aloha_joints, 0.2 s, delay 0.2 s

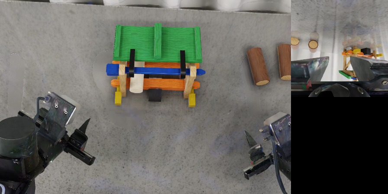R joints -10 122 26 56 -33 -25, 374 -229 78, 74 40 -54, -50 87 -4, 48. L joints -8 114 30 45 17 17, 384 145 103, 70 -40 -59, 52 85 4, 36. Camera 163 2 834, 35 1 -94, 2 -100 0
[-0.137, 1.986, 0.517, 0.785, 0.293, 0.304, 0.43, -0.180, 2.122, 0.462, 0.985, -0.584, -0.438, 0.56]

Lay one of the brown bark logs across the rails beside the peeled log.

[0.066, 1.850, 0.606, 0.331, 0.551, 0.645, 0.41, -0.218, 2.338, 0.527, 1.296, -0.488, -0.288, 0.58]
